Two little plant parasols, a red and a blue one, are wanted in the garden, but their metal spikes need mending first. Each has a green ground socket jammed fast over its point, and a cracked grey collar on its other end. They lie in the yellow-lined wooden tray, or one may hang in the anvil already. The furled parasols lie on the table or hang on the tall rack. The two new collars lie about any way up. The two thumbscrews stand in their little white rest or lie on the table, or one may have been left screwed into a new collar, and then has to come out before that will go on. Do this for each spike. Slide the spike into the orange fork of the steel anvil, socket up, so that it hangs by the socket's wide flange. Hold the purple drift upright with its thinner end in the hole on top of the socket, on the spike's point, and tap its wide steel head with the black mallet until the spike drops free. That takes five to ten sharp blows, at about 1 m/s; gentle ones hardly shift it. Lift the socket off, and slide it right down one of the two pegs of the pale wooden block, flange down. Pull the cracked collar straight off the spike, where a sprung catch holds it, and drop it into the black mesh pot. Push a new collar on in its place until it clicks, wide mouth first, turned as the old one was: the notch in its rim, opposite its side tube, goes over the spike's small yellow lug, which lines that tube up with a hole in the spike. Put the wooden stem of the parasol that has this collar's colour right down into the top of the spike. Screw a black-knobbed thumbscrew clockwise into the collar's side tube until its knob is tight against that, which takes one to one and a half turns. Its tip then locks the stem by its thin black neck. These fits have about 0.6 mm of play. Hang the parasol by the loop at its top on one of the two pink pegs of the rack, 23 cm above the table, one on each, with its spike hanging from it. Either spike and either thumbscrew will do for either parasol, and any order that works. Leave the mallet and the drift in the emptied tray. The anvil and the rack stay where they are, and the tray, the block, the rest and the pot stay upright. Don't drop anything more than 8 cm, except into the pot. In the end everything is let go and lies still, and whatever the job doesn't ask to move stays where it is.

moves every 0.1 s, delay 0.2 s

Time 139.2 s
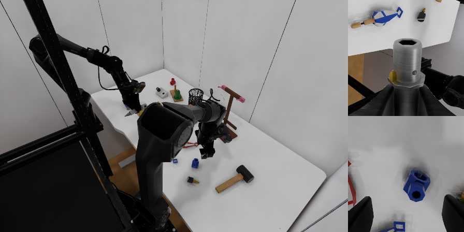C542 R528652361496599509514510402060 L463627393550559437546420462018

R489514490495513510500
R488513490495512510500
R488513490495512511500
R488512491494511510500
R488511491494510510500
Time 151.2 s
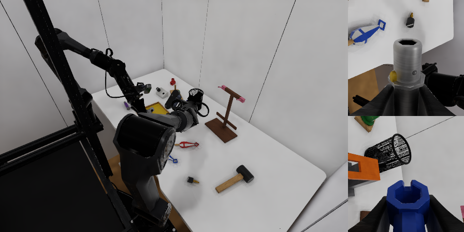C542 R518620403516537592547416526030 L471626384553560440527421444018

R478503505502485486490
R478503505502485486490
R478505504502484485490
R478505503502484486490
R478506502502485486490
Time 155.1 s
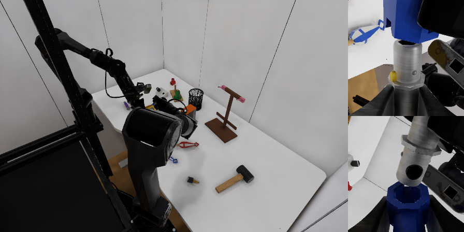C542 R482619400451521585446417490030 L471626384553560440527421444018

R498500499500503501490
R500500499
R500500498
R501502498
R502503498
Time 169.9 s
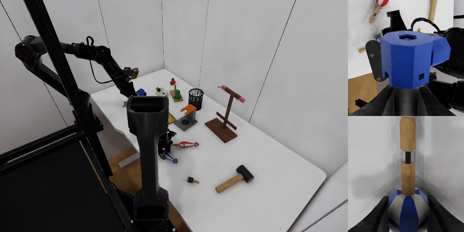C542 R490674372514599491561499579029 L460616400561560448533422448018

R511454506509495498490 L508496500506503495490
R509467504506496498490 L507499500505502496490
R512472508509493496490 L508498500505503495490
R517472512513490494490 L509496499506504494490
R519468517517486493490 L509493499508504493490
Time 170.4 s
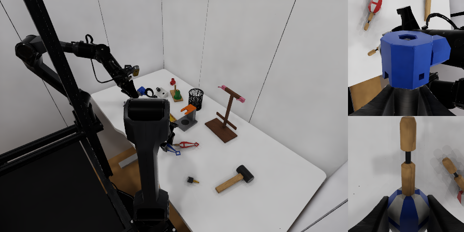C542 R493662374516599500558491581029 L462614399562560449526423441018

R518468519518484492490 L509492499508504492490
R514468520518484491490 L509492500508504492490
R512467521518484490490 L509491499508504491490
R510465521518484490490 L509490499508504491490
R509463521518483490490 L509490499508504491490
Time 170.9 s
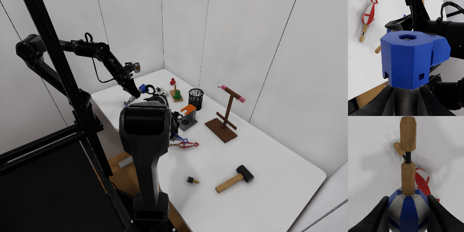C542 R500650381523594524541468586029 L464611398565558451516427434018

R507461520517484489490 L509489499508504491490
R507460519517484488490 L508489499508504491490
R507458517517484487490 L508489499508503491490
R508456516517484486490 L508488499508503491490
R505468511512489490490 L507491499506502493490
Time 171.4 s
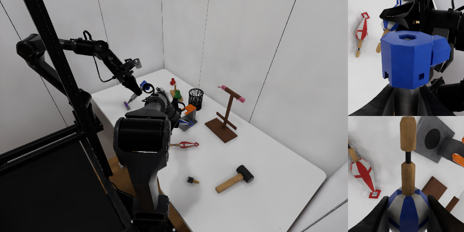C542 R504636389528582550516445582029 L467607397568556452504432427018

R506466509512490489490 L506490499506502492490
R507462508513490487490 L507489499506503492490
R506467506511491489490 L506491500505502493490
R507465504512491488490 L506490499505502492490
R510461502512491486490 L506489498506502492490
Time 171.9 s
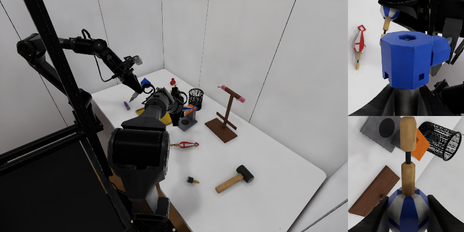C542 R508622394532567567494431572029 L468603397570554453495438422018

R508467501511492489490 L506490499505502493490
R508464499511492487490 L507489499506502492490
R510461497511492485490 L507488498506502491490
R507468496509494487490 L506490499505502493490
R507466495510494486490 L507490499505502493490
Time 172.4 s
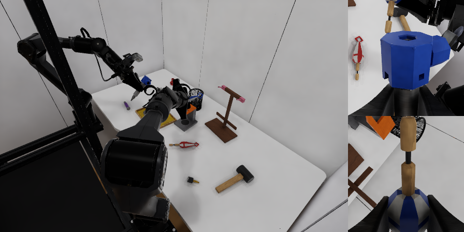C542 R513609395534552579475424560029 L470601396572551453488443419018

R508462492511493484490 L507488498506502492490
R506469493509494488490 L506491498505502493490
R504465492509494486490 L507490498505502492490
R504462491510493483490 L508489497506502492490
R502469492508494486490 L507490497505501493490
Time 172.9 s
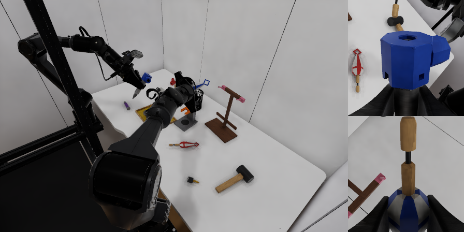C542 R518596393537535586456425549029 L471597395574548454481449416018

R498465492509492484490 L507489497505502492490
R495461491509491482490 L508489497505502492490
R490456492511489479490 L509487496506503491490
R484454493511487478490 L510486495506503490490
R477453496511485479490 L510487495507503490490
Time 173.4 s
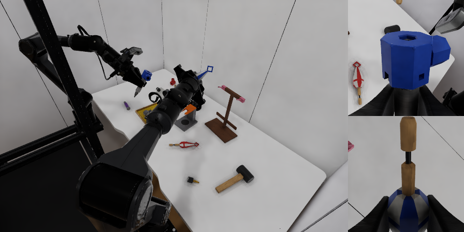C542 R519582390535517592437431537029 L472593393576545453473457414018

R472453498512483480490 L509488494507503491490
R477464498509487487490 L508492496505501493490
R474465499509487488490 L508492496505501493490
R470464500510485487490 L508491496506502492490
R475469500509488490490 L507492497505501494490
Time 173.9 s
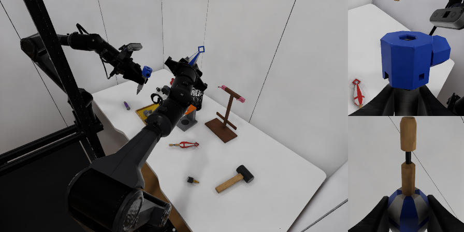C542 R512569390519499598417447516029 L474589390578540453465466413018

R471469500509486490490 L507491496505502493490
R467469501509484490490 L507490495505502493490
R472475500508487492490 L507491496504501493490
R470476500508486492490 L507492496504501494490
R470477500507486493490 L506493497504501494490
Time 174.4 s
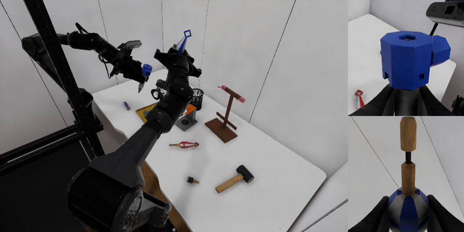C542 R502558390500487599410458494029 L475586389580537452459474412018

R469476500508486493490 L506493497504501495490
R477482499506489495490 L506495498503500496490
R478487498505490496490 L506495498502500496490
R479489498505491497490 L505496498502500496490
R479490498505492497490 L505495498502500496490
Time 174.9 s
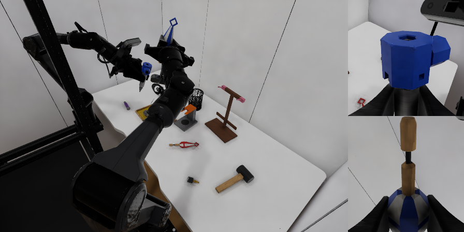C542 R493551391483480597409466477030 L476584387580536452456480412018

R481490498505492497490 L505495498501500496490
R484489498505493498490 L505495499501500496490
R485489497505493499490 L505496499501500496490
R488490497504495499490 L505496498
R489493497503496500490 L505497498
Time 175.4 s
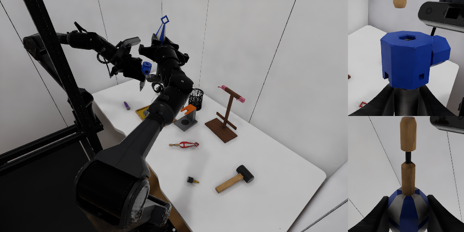C542 R487550391474478594410471469030 L476583387581534452455483412018

R490496497503497500490 L505498499
R490498497503497500490 L504498499
R493498497503497500490 L504498499
R494498497502498501490 L503498499
R495498497 L502499500
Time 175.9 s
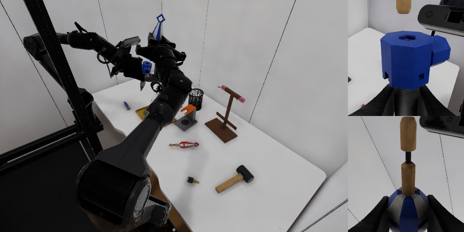C542 R485549391471476593410473465030 L476582387581533452454484412018

R496499498
R496499498
R496498498
R497498498
R498498498
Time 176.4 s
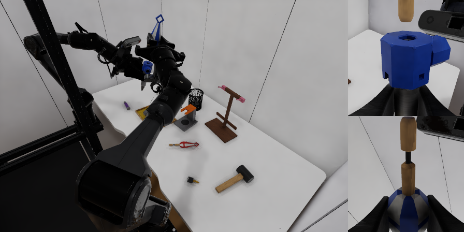C542 R484550391470476592411473464030 L477582386581532452455484412018

R498498498
R498499498
R499499499
hold
hold
